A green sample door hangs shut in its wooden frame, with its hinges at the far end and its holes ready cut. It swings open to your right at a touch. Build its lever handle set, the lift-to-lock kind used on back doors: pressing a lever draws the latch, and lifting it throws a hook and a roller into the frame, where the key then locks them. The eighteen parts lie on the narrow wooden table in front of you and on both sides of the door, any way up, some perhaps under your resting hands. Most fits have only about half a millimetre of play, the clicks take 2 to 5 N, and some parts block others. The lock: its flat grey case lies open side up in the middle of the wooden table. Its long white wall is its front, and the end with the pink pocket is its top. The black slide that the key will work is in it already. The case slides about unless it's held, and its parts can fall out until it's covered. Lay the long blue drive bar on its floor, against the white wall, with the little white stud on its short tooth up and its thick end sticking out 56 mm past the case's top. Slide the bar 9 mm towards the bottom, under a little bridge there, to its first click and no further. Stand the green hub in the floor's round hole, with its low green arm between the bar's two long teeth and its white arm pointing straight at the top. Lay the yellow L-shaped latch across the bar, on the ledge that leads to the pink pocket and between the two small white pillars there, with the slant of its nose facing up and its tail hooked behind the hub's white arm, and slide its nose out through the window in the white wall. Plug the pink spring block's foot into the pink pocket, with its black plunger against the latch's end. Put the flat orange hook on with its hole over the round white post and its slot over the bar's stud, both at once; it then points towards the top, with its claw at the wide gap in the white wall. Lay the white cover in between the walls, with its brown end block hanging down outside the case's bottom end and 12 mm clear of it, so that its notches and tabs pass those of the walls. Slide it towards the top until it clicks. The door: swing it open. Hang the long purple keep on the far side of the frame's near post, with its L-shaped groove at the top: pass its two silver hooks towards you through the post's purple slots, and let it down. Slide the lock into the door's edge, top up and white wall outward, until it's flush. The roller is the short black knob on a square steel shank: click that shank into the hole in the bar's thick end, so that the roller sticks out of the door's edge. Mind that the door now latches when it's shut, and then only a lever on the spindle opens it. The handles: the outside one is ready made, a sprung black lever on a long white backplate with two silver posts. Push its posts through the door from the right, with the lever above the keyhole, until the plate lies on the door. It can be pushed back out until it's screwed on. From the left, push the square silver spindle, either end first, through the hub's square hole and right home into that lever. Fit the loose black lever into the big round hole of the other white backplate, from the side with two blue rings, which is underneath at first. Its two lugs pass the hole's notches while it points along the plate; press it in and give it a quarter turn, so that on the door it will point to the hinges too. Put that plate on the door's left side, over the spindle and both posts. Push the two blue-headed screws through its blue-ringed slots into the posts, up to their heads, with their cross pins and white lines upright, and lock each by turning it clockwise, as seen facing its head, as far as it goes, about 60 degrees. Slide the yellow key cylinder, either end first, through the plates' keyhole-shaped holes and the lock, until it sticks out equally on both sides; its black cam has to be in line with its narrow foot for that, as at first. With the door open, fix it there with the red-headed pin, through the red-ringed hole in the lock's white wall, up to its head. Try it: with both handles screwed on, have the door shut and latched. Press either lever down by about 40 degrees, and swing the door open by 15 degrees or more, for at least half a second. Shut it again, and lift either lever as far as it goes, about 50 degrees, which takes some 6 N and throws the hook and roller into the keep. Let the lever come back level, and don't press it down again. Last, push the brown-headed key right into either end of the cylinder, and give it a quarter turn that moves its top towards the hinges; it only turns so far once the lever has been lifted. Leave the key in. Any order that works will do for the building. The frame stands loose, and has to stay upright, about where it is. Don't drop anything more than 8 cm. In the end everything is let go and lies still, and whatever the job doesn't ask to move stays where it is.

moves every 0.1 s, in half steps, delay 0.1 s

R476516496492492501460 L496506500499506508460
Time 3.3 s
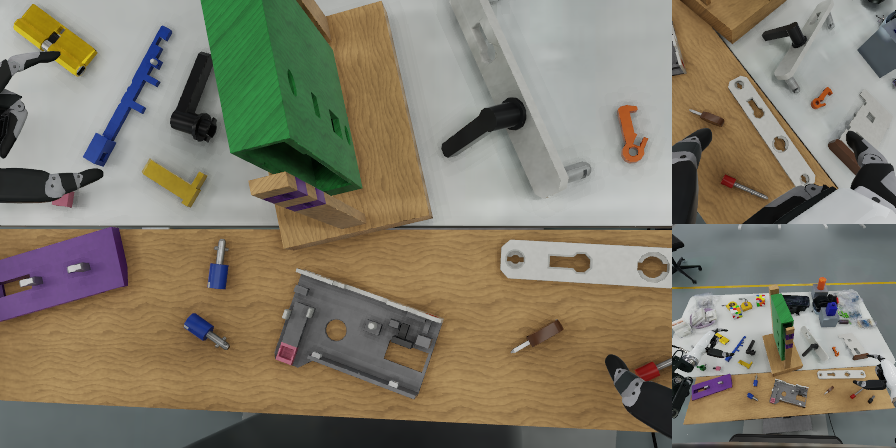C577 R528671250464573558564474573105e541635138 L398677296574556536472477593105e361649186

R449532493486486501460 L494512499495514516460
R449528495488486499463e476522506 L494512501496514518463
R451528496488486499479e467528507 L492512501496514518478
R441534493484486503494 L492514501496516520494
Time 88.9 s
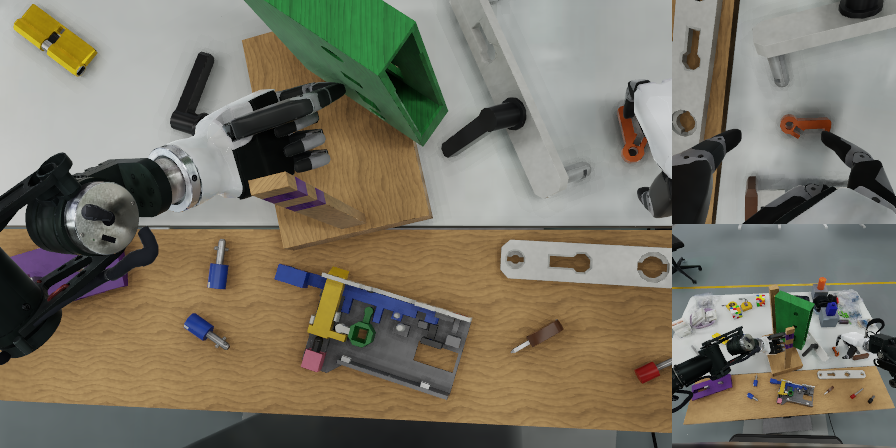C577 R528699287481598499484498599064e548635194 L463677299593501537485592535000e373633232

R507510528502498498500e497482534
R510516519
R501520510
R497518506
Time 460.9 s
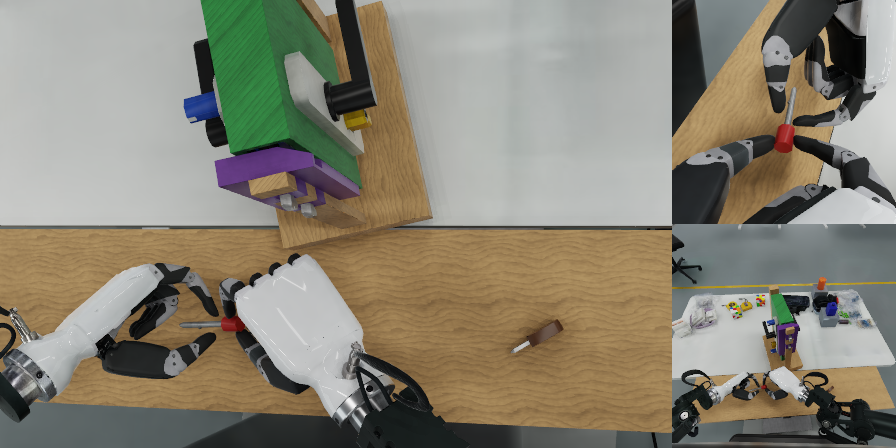C577 R434688245428569501466464587014e536642196 L430690246582555483504524597017e349640175

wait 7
L498500500
L496498500
L490492503
L484488505
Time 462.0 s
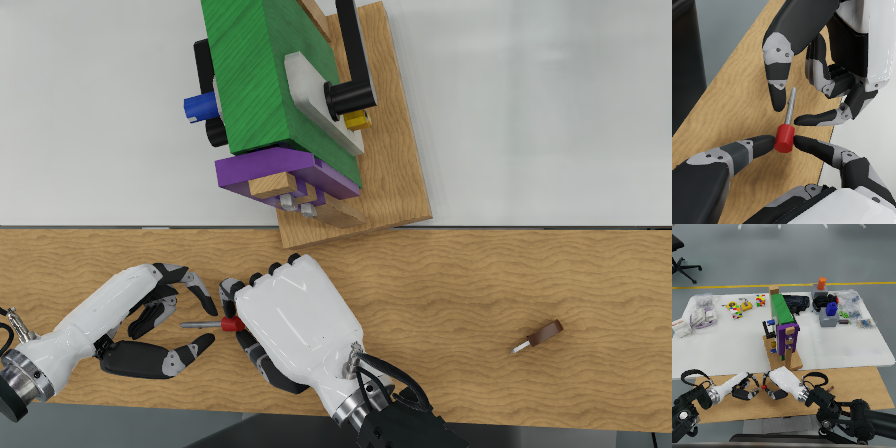C577 R434688245428569501466464587014e536642195 L429689246582554482505524597018e348639176

R525502508489506507491 L469474515498498496500
R549506514475514512491 L456460522495496494500
R543510510482510506491 L466474519
R543510506483510508491 L488484523491490489512
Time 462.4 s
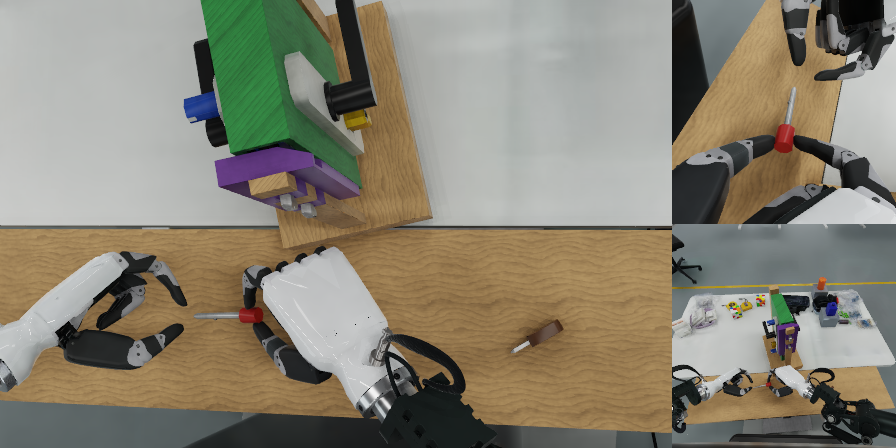C577 R441689247424565498473472592014e540641193 L422684250584552483504526596018e345637176

R555506513475516514491 L501482532480482478512
R570514516471516515491 L502480542480478478507
R568514514471516515491 L504480542480480476500
R570516516471516513491 L506482542480480476500
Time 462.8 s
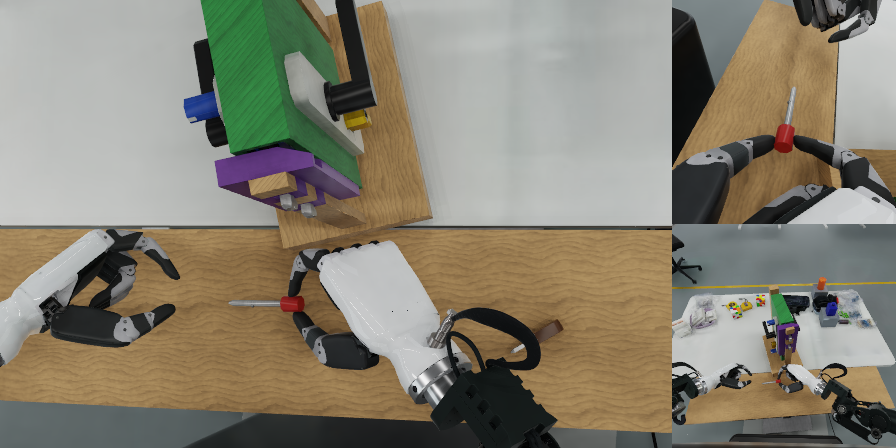C577 R452690251416554495487489599014e545639190 L423680256593533488497541591026e347638179

R570516514469516513491 L506484544480478478500
R570514516469518513491 L506482542478478476500e504506526
R570514514471516515491 L506482542478480476500e499500530
R568514514471516515491 L506486540480482478500
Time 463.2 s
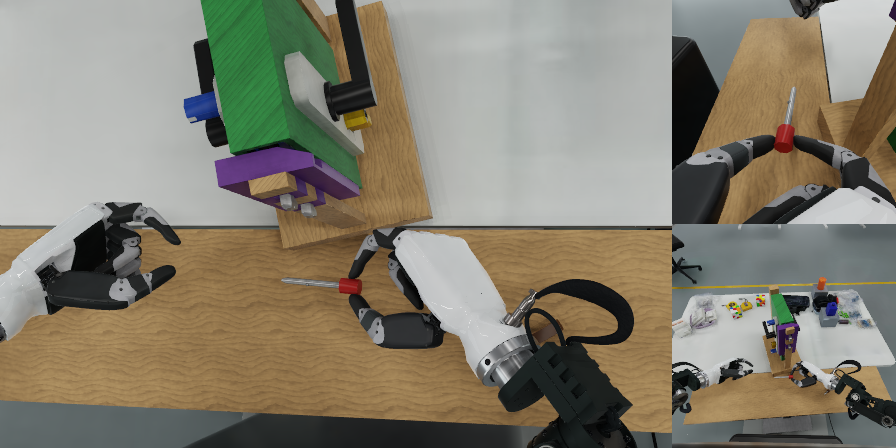C577 R465691255409542495499510599014e550636186 L424676265599515499492557582026e349641183

R568514516471516513491 L508484539480480476500
R562510514471516515491 L506482540478478476500e500500526
R562508516471516515491 L506482542478480476500e495494531
R558506517469516513491 L506486540480482478500
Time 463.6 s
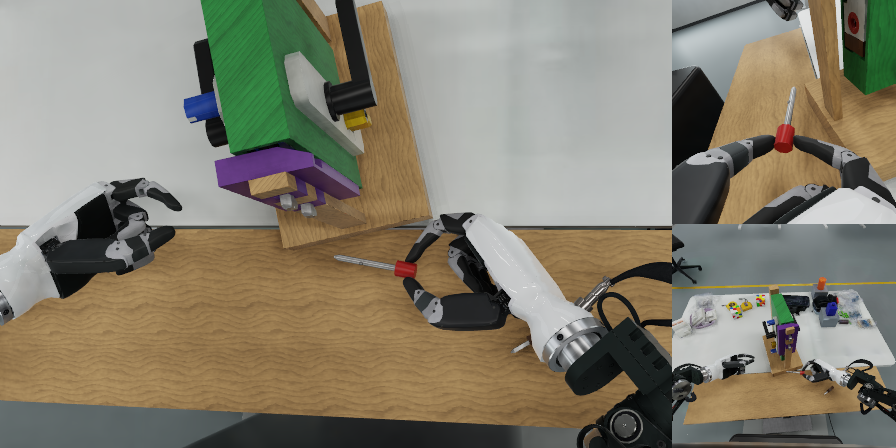C577 R478693259405530498508532594014e553634185 L425673273599497513493571570026e350642187

R554502519469516513491 L508484539480480478500
R548496520473516514491 L508482539478478476500e504500524
R546494520473516514491 L508482539478480476500e499494528
R542490520471516515491 L507486537480482478500
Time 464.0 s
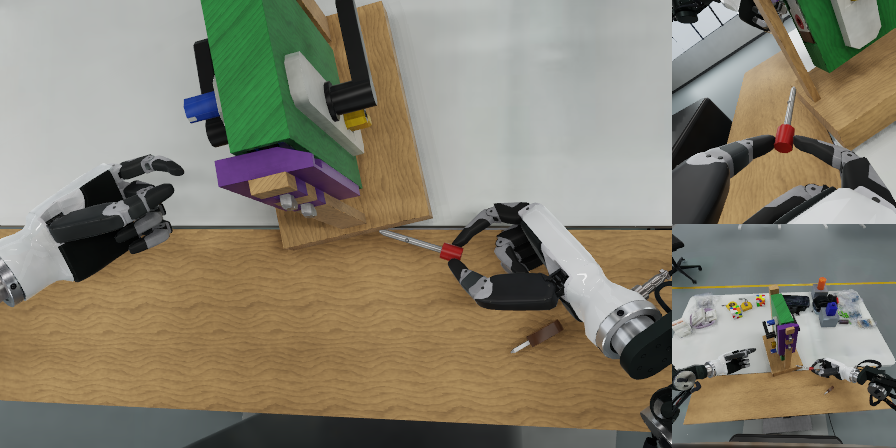C577 R488692262402519505514554583014e554632185 L426669281594483530497583556026e352643192

R538488521471516515491 L508482539480480476500
R532484521471516515491 L508482539478480476500e508502523
R528482522471516515491 L508480539478480476500e503496528
R524476524473516514491 L508484539480480478500
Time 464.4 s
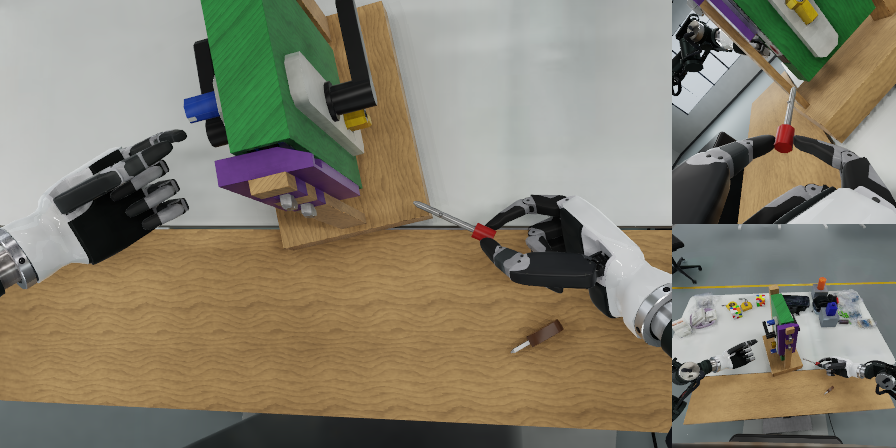C577 R495689267401509514516573567014e555630187 L428666289584473547506591542026e355644196

R522476524473516514491 L510482539480480476500
R520480520477512512491 L517480537484484481500e515502529
R515484515483508508491 L523482532491492491500e505492536
R511488513488508505491 L522488526496496496500
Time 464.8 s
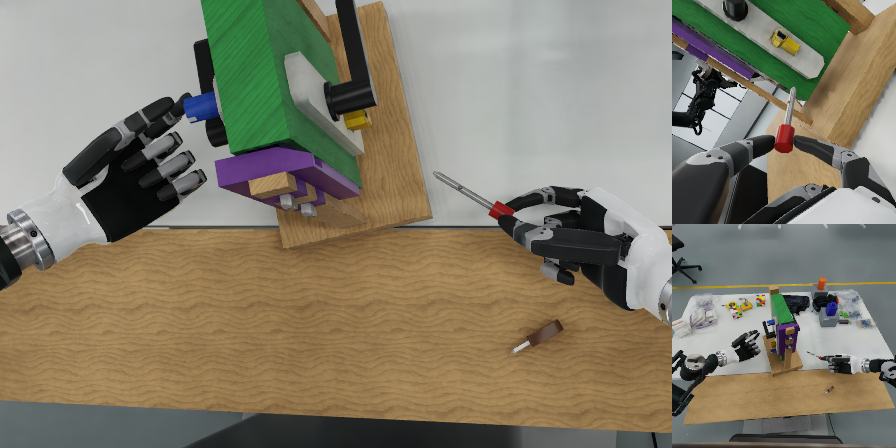C577 R498685270403502522514585552014e556628189 L431663295574469559514594532026e358645201

R509490511490506505491 L518488522498496496500
R509492507492506505491e511476515 L516490517498496496500
R505494506e511474515 L507496511e493490517
R513486513498504500491 L502500504e485486515
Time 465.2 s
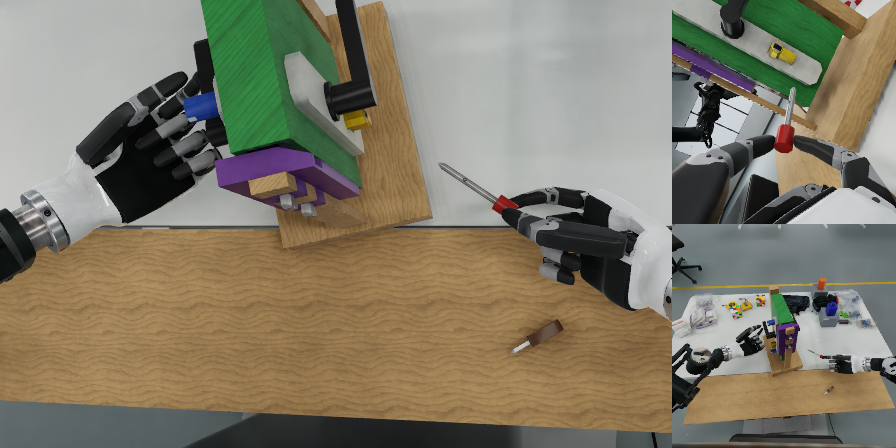C577 R499684272404501526513588546014e557626191 L434661299572467561517594530026e359645205

R507488509492504505491
R507492507490504505491
R507492509492504505491e506478518
R507490509492506505491e508474519
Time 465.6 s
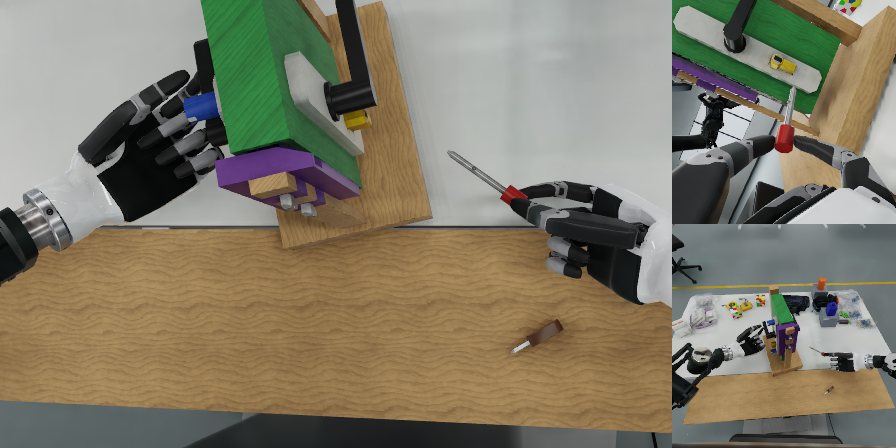C577 R499683272404499529510592539014e558623193 L434661299572468561516594531026e358643206

R514482517494506503491
R509490509 Le489490509
R504498504 Le489490509
Re503492506
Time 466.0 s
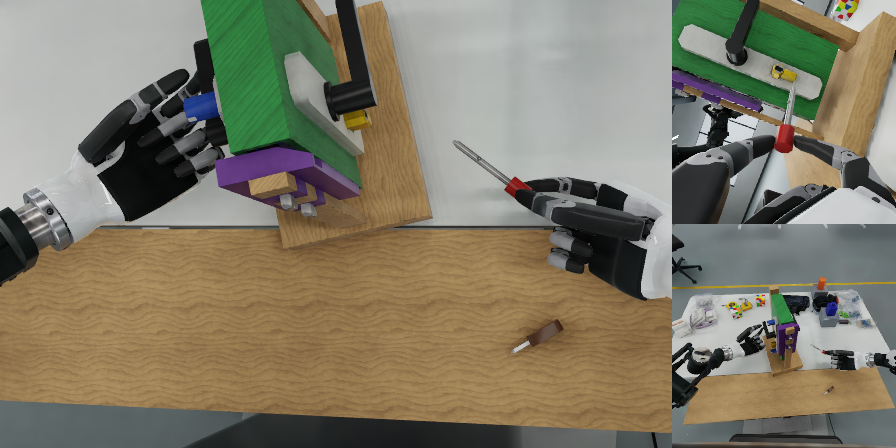C577 R501681274405498532510593536014e559620195 L434661299572468561516594531026e357643207

hold
R502496504
hold
hold
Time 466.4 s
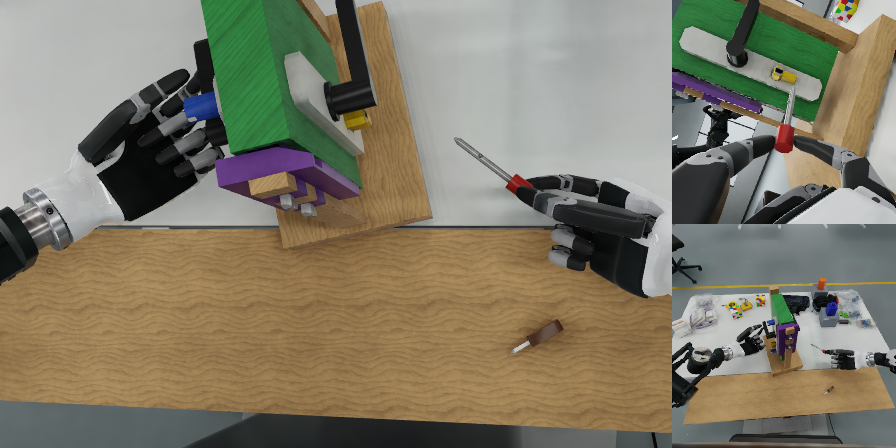C577 R501681274405498532511593536014e559620195 L434661299572468561516594531026e357642207

hold
hold
hold
hold
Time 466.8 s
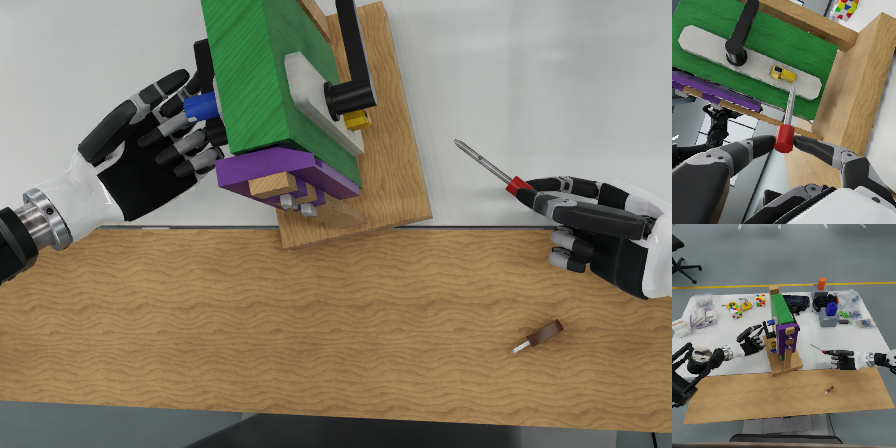C577 R501681274405498532510593536014e559620195 L434661299572468561516594531026e357642207

L507496505
L511494509
L511494507
L511496507
L511496507
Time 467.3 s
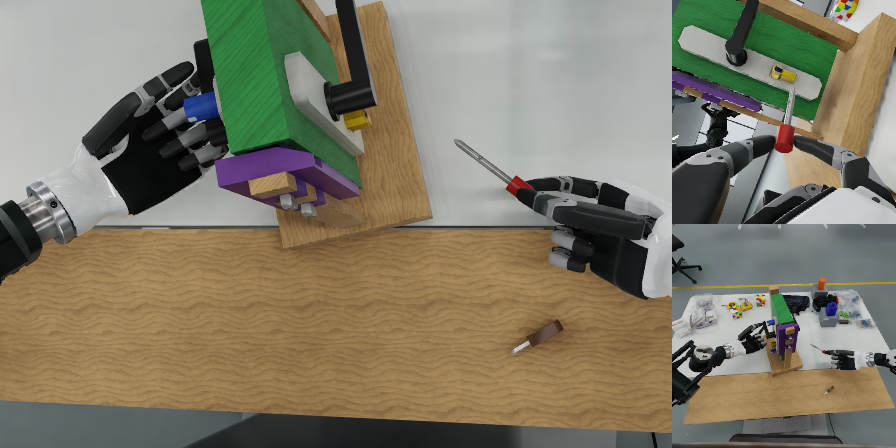C577 R501681274405498532510593536014e559620195 L436660300572468561516594531026e358642209

L513496507
L509498505
L504498504500500500485e495492511
L502498502500500500485e495490511
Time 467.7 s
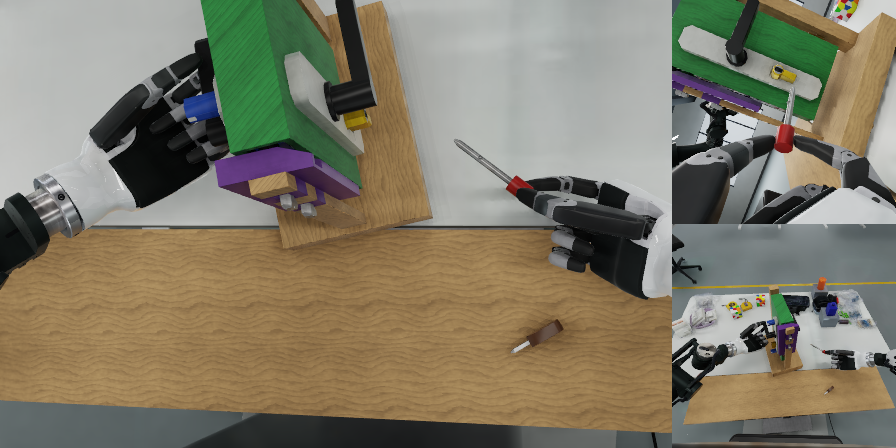C577 R501681274405498532510593536014e559620195 L437660302572468562516594530025e359642210

L502498502500502500480
L502500500500500500486
L500500500500500500487
L500500500500500500487
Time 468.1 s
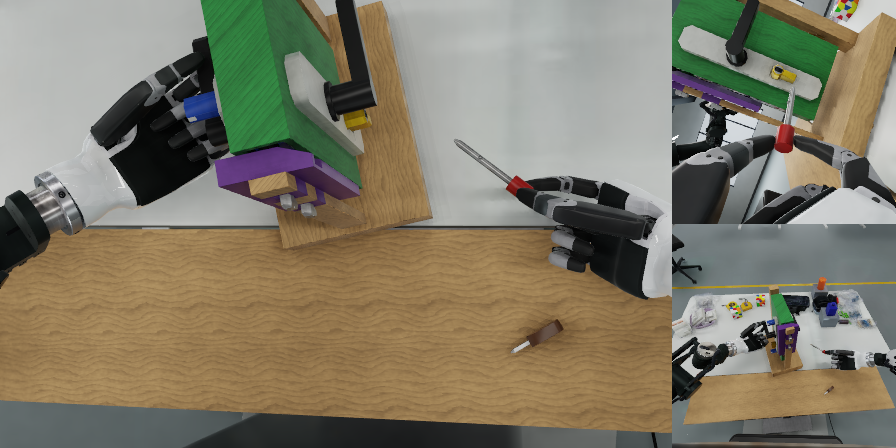C577 R501681274405498532510593536014e559620195 L438660302572468561516594531019e358641212

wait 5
L500510498484500497490
L500518498467500493490
L502520498461500492490
L502520498461500493490
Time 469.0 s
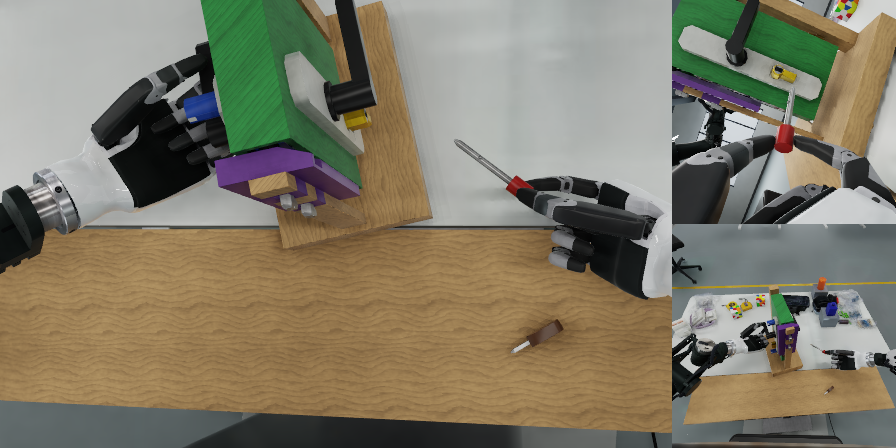C577 R501681274405498532510593536014e559620195 L438663301571477567520597512018e358640214

L502522496461500493490e493474531
L500522496461500493490e489470533
L499526492463502495490
L499526490461500495490
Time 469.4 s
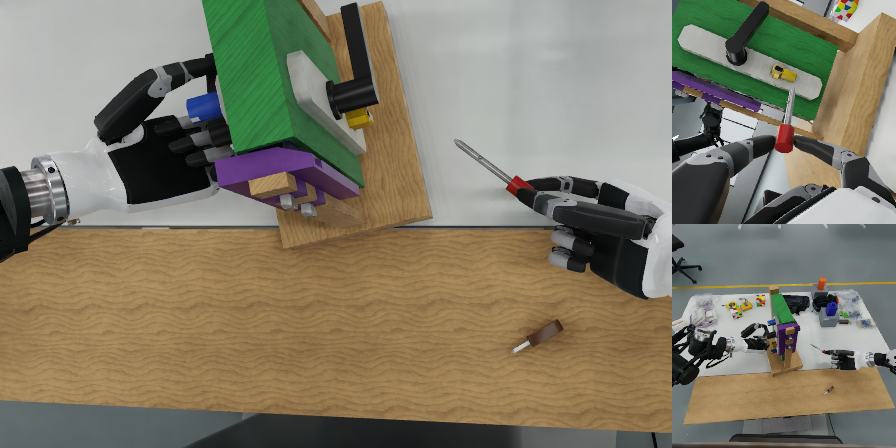C577 R501681274405498532510593536014e559620195 L438667300570492571526595485018e358634220

L501526488461500493490
L501524486464502497490
L507516487488498495490e486466519
L513506491513494493490
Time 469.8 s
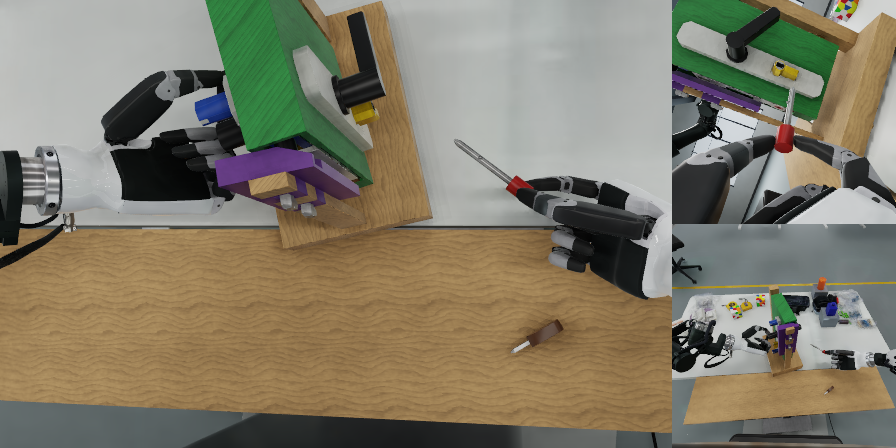C577 R501681274405498532510593536014e559620195 L440669297570502572533588466017e356628225

L511500493524496498490
L508496495531498505490
L506490497533500511490e490492497
L506490495531500513490e490488501
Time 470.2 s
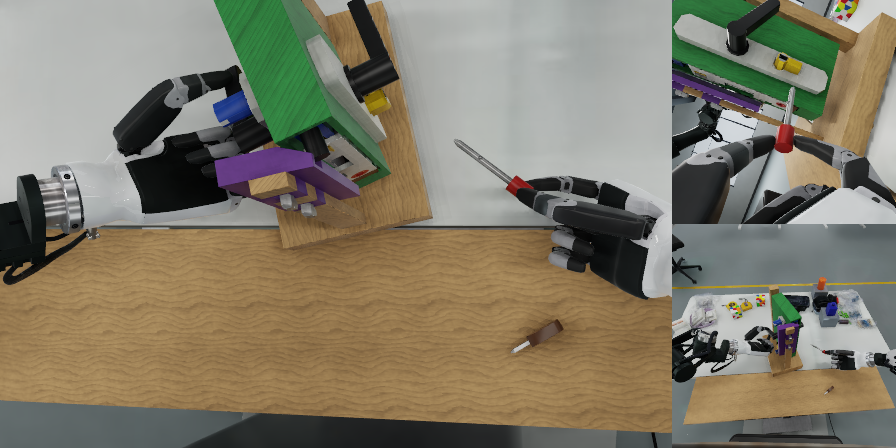C577 R501681274405498532510593536014e559620195 L442667298568487572532594487017e354629223

L506488495530500515490
L507488493530502515490
L509488493530502515490
L513490491528502518490
